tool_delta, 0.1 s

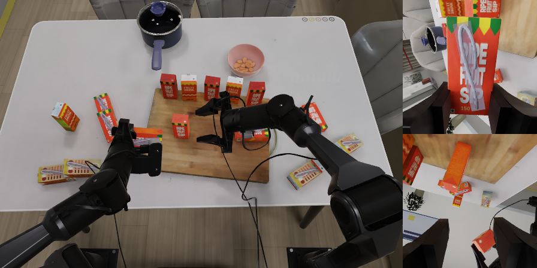R -2 677 344, -82 55 13, 2 26 -97, 55. L -182 640 293, -8 64 76, -15 75 -65, 41. Camera 863, 0 90 43, 100 0 0

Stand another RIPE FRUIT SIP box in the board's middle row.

R424530542482471540499 L469504492543489526494
